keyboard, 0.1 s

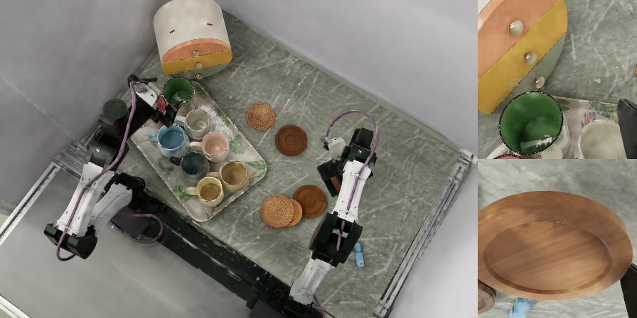R 344 1363 286, 2 100 3, 90 -3 44, 90. L -198 1108 497, 61 16 77, 76 13 -63, 92. Camera 1439, 0 96 26, 100 0 0

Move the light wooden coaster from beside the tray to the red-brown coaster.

R> d9 f6 w4 q2 x16
